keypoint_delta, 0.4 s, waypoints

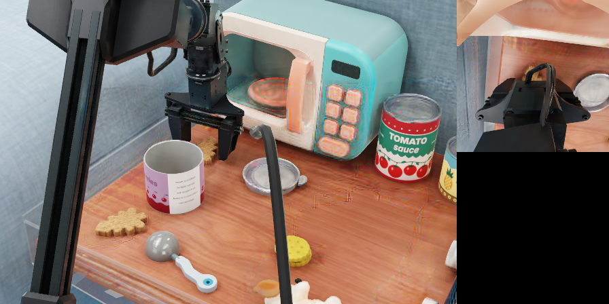R -29 477 713, 0 100 0, 90 0 -43, 49. Camera 495, 0 57 82, 100 0 0

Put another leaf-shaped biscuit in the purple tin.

R499503499509500496491500505
